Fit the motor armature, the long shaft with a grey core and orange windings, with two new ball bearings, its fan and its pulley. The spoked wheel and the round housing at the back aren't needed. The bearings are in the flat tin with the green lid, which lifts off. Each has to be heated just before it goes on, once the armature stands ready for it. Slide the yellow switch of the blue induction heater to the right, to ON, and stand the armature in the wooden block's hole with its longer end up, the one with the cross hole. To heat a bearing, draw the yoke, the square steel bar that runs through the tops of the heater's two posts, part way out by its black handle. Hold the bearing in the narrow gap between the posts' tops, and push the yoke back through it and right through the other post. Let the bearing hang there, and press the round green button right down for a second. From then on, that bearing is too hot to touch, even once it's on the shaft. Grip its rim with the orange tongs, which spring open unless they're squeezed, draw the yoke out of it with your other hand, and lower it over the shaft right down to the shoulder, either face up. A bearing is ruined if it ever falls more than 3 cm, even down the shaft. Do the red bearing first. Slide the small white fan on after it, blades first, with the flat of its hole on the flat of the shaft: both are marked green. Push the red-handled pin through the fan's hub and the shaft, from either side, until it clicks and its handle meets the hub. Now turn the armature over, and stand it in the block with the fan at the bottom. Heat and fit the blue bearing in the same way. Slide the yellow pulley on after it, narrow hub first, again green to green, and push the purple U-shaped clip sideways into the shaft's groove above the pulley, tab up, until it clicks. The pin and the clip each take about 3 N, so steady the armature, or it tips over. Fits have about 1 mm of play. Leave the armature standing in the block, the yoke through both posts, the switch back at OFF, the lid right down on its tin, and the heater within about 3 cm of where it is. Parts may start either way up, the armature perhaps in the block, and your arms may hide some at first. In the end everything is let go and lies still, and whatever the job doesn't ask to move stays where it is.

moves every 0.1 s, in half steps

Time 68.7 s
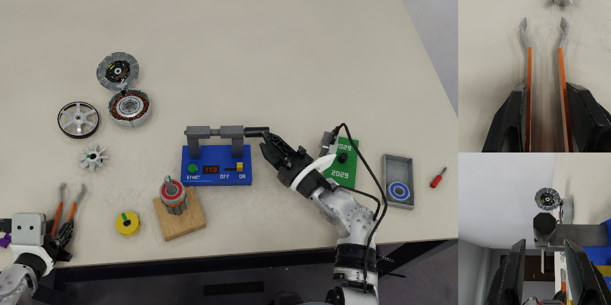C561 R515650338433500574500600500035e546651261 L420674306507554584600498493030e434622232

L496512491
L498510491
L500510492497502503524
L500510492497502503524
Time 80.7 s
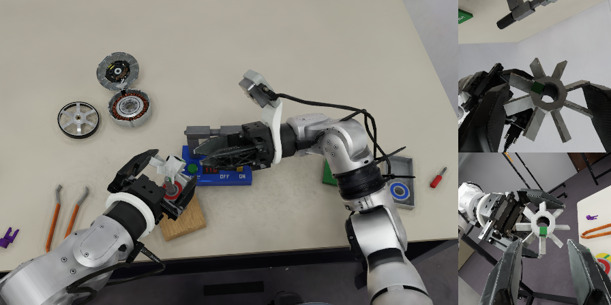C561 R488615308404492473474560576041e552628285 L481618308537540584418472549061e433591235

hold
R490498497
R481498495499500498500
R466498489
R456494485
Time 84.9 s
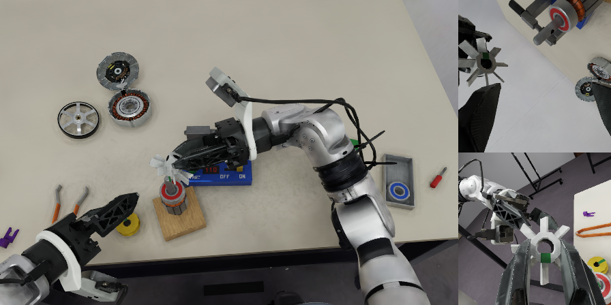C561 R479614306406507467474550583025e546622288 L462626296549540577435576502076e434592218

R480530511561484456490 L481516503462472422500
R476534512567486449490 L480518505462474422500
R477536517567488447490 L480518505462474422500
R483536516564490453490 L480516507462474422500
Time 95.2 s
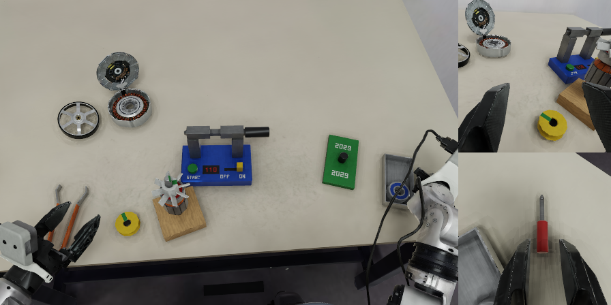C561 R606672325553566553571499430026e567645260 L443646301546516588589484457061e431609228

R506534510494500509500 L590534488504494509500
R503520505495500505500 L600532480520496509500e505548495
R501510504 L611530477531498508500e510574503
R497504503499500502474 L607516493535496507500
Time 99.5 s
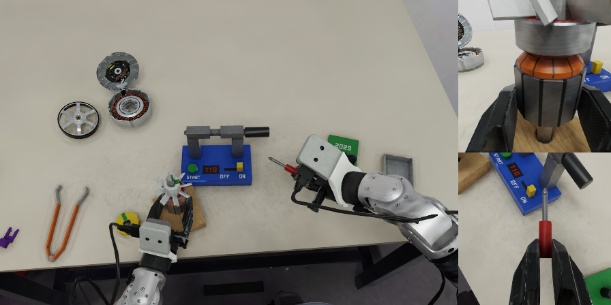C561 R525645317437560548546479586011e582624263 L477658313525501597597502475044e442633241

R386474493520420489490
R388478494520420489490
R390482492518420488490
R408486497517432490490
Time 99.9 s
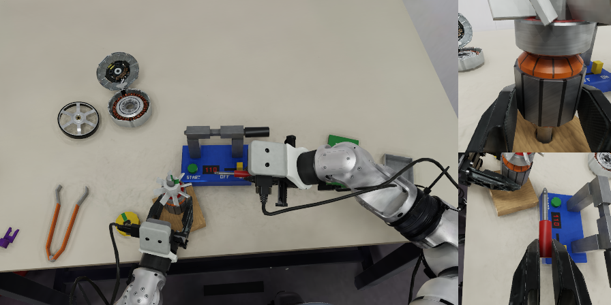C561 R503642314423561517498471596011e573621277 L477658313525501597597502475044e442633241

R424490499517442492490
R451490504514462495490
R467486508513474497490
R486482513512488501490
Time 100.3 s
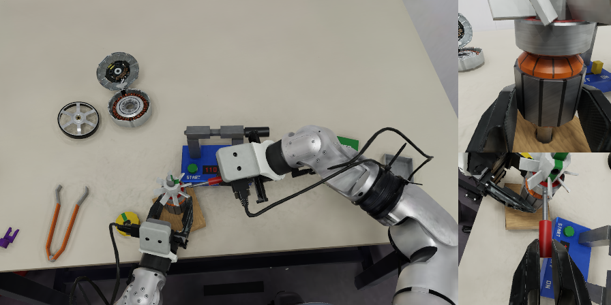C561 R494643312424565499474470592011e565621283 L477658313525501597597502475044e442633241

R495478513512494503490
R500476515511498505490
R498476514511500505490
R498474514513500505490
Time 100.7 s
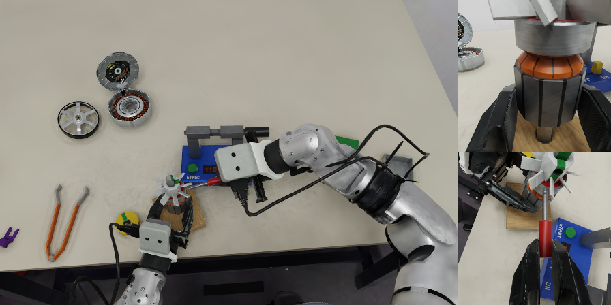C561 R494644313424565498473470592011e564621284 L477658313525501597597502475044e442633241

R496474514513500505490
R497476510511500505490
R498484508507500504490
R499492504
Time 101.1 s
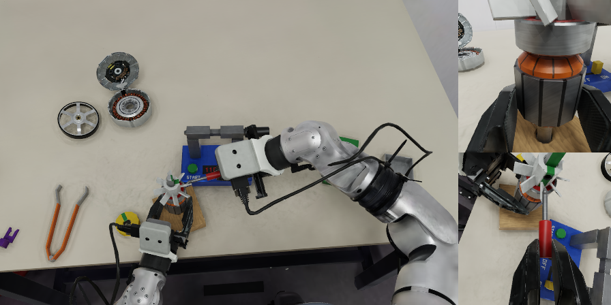C561 R494641314423563501473465590011e564620284 L477658313525501597597502475044e442633241

R499496502
hold
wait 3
R500500500492500498490
R498502499485500496490
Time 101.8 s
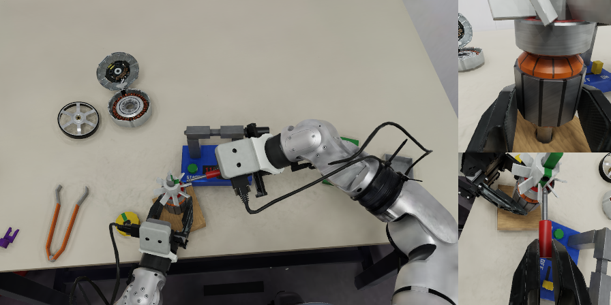C561 R494640314423564501473466590011e563620284 L477658313525501597597502475044e442633241

R497506497472500495490
R494510492463500492490
R494510492459502491490
R493510494457502491490
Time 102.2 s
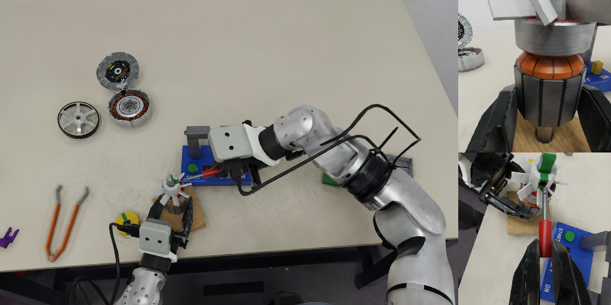C561 R493640314425566490473484595011e559618287 L477658313525501597597502475044e442633241

R497512495463502492490
R497510495469500494490
R502508494480500497490
R500504494490500499490
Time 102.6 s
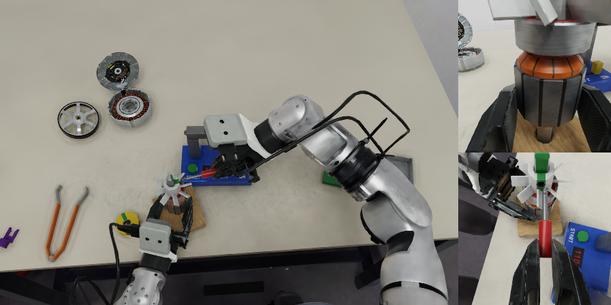C561 R492641314427566481474498596011e555617288 L477658313525501597597502475044e442633241

R500504494
R499504496
R500504494
R499504496
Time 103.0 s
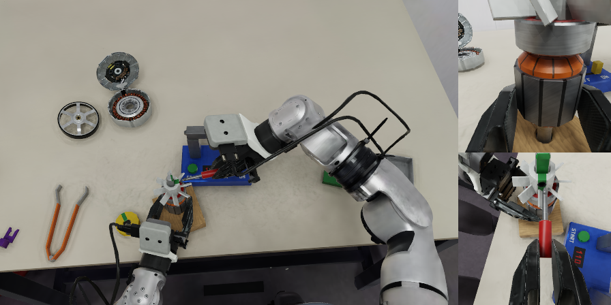C561 R492641314427565481474499596011e555617288 L477658313525501597597502475044e442633241

R499504496
hold
hold
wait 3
R500500500497498503490
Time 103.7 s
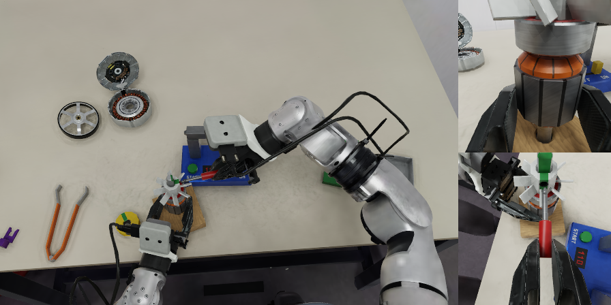C561 R492641314427565480473500596011e555617288 L477658313525501597597502475044e442633241

R500502500497498505490
R500502500496500507490
R498498499498500508490
R498496499498500508490
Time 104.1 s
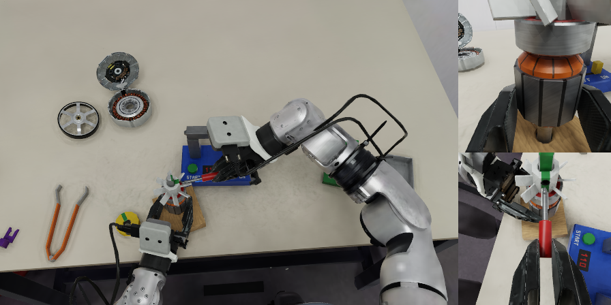C561 R492642313425562478473501596011e555618288 L477658313525501597597502475044e442633241

R492496498
R488496497
R483496495
R481496495
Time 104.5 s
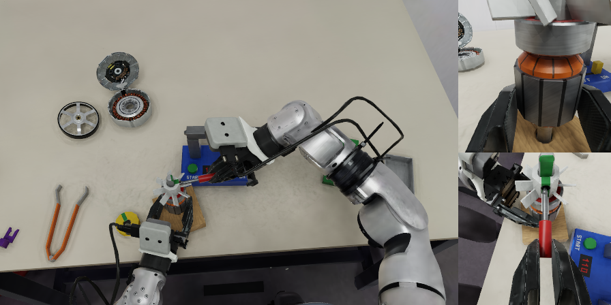C561 R490642313424561478473502596011e554619288 L477658313525501597597502475044e442633241

R475494493
R471494492
R470496490
R471496491 L504500499
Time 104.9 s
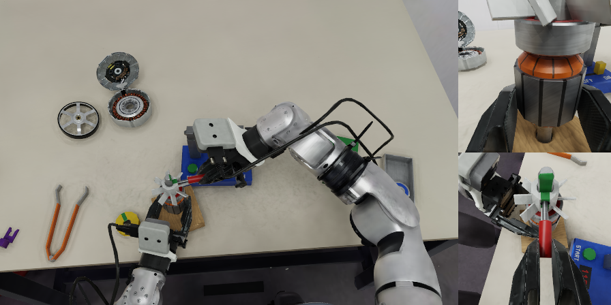C561 R486642312423560478474502596011e552619288 L476658313524501597597502476044e442633241

R473498491 L504500499
R473498491
R481498493
R486498496 L504500499
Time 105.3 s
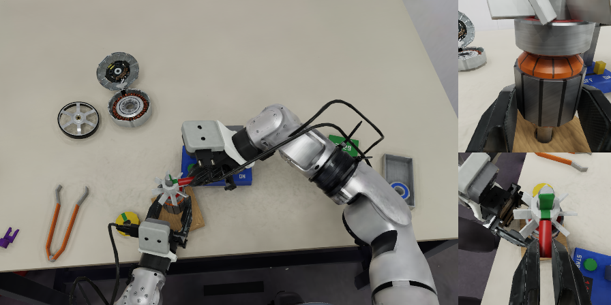C561 R482642311423560478473502596011e549619289 L476658313524501597597502476044e442633241

R496500499
hold
hold
hold
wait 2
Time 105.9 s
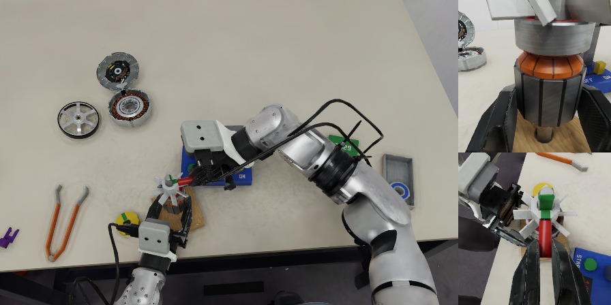C561 R482642311424561478473502596011e549619289 L476658313524501597597502476044e442633241

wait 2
R499500498500500500516
R498500499500500500516
R498500499502500501513
R505498505 L487500501
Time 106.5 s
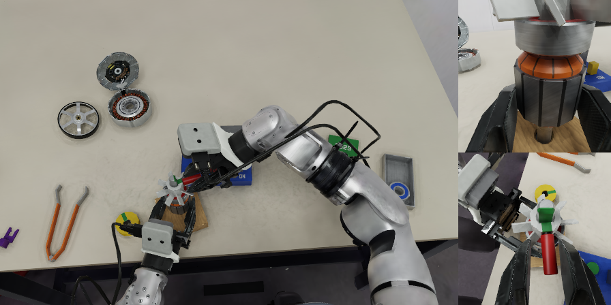C561 R481642310424561477472501596025e549619289 L478658313526501596596502474044e442633241

R505498505 L487502501
R503498503 L491502502
R511490505 L491502502
R519480507 L494502500
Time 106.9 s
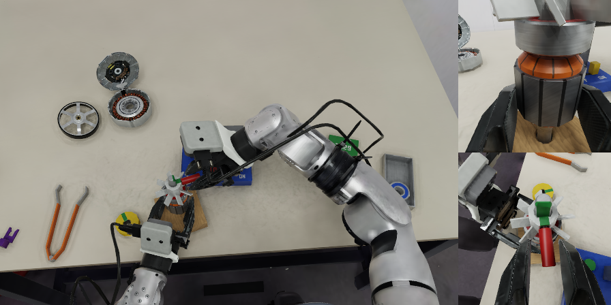C561 R483641311424561479474501596025e550618289 L478658313526501597597502474044e442633241

R533464509 L496500501
R541450509498500499500
R548466506497506497523
R551488503495512495523
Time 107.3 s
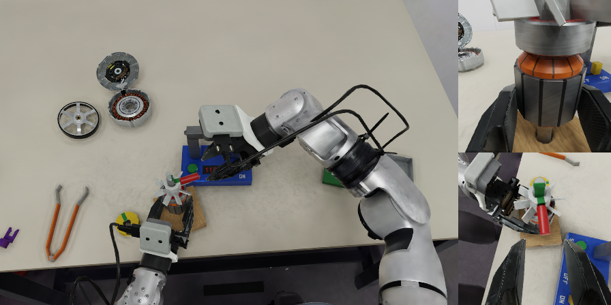C561 R491636314425563481477501597040e555615288 L477658313525501597597502475044e441633241

R574514503493524488514 L498490499
R598532505490534481500 L500478500
R624544507490544475500 L502466499
R637548507489548472500 L507464498
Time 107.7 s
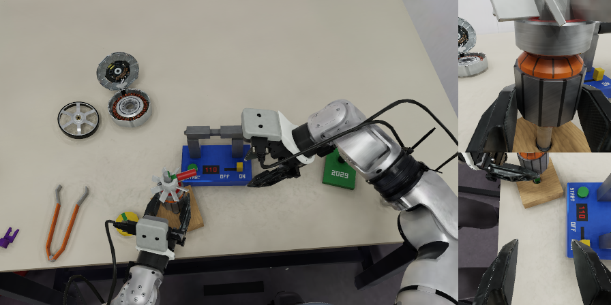C561 R510642315431572494499508600048e568615283 L476654313524501597597503476044e440630241

R645550507489552470500 L507456498
R644550509489552470500 L507452498
R646550511491552471500 L507456498504502507490
R649550514491554471500 L507464498508502517490
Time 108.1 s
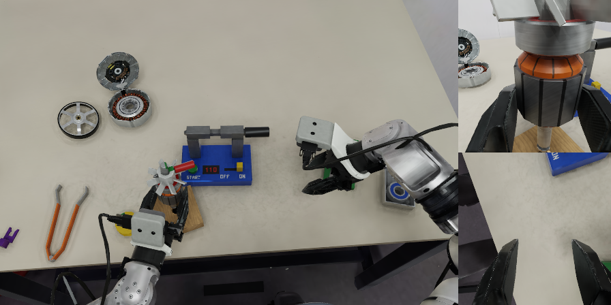C561 R536652317447584508532511594048e579613274 L476647313524501597597505476044e437625241

R651552514491556471500 L506464500520502536490
R655552515491556471500 L507462498529502549490
R659554514490558468500 L509462498535504563490
R663554515490558466500 L507464498539502572490
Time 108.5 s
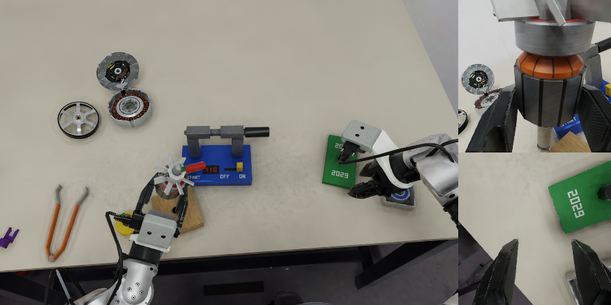C561 R561661319466593517562508578048e583612269 L476640314526493596591537479044e436622242

R650550510492552469500 L505464497540502577490
R633546504491544473500 L505468497542500577490e495490497
R597534500493530480500 L503472497543500575490e495492495
R571524498494522484500 L502470499544500576490
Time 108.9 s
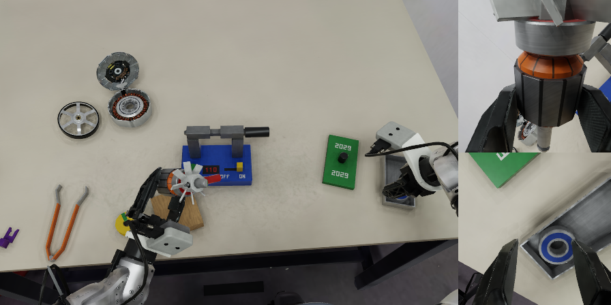C561 R580668321483597520579501561048e582614270 L477636313533484593564576490044e435619242

R543512495496512491500 L500470500544498576490
R524506494497506495500 L500474500544498576490
R516504494 L501482498544498576490
R512504495 L498484499544498576490
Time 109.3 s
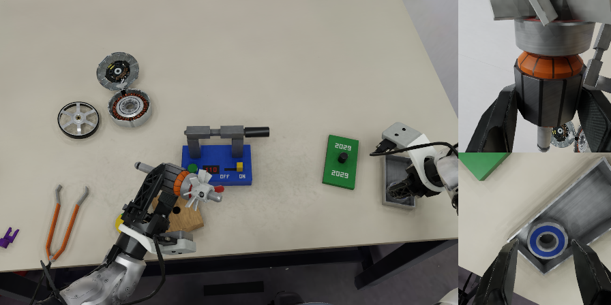C561 R583669321485597520580500559048e581614270 L478632313543478588526596511044e434616242

R512504495 L496490501546498576490
R512502493 L496492501546498578490
R510502494 L498496499546498578490
R507502496 L498498499546496578490
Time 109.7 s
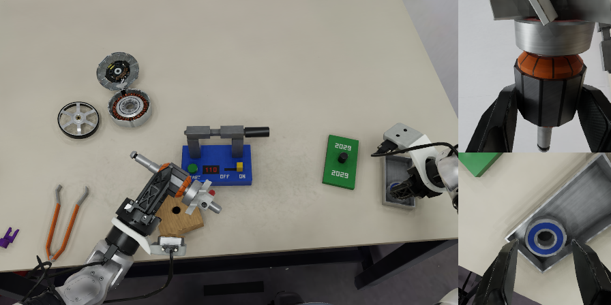C561 R584669321486597519581500559048e581614270 L478632313554479581483592535044e434614244

R505502497 L498502501546496576490
R504500499 L496504501546496576490
L496506501546498576490
L498508501546498576490
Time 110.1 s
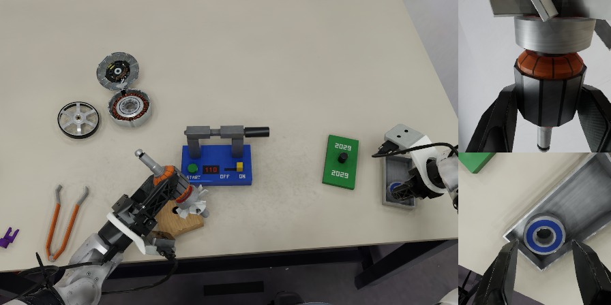C561 R584669320487597519581500559048e581614270 L478634312563486577448566554044e434612245

L497512503548498577490e501504502
L498514501548498577490e501506502
L498512501546498570490
L499508504544500563490
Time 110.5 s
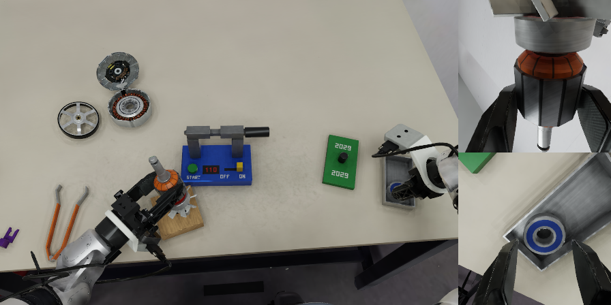C561 R584669320487597519581500559048e581614270 L478639312567498574428524566044e435613245

L499512502534500546490
L497512503527500532490
L497510503519500515490
L495510503513498505490
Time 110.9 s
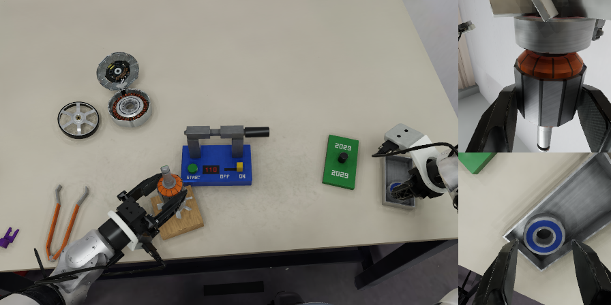C561 R584669320487597519581500559048e581614270 L478643312569502573427503569044e436614247

L495502503508498500490
L495492503508498500490
L497488503508498500490
L497488503508498500490
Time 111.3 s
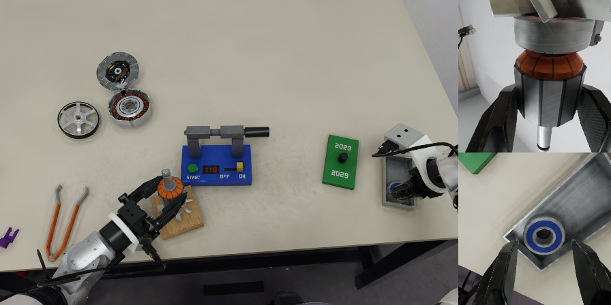C561 R584669320487597519581500559048e581614270 L478645312569503573427502569044e436615247

L495486505507498498490
L495486505507498498490
L497488503507498498490
L497490503
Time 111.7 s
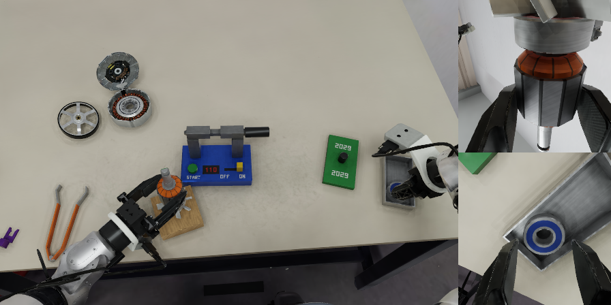C561 R584669320487597519581500559048e581614270 L478644312568500573427501568044e436615247

L497494503
L499498502
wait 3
R500508500 L498502499500494500490
R498516499 L498504501500488500490
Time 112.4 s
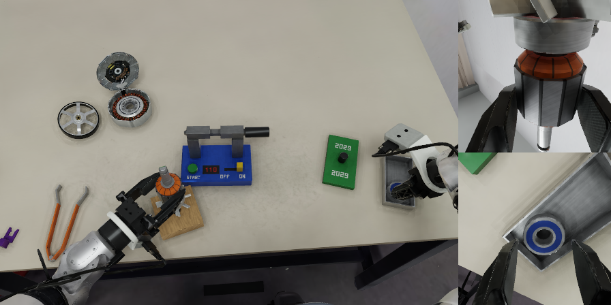C561 R584669321487597519581500559048e581614270 L477643313566499575425501566044e436615247

R498522499 L498504499500486500490
R499524498498500499500 L501506496498486499490
R499522498 L501510496498492499490
R499520496 L501512496
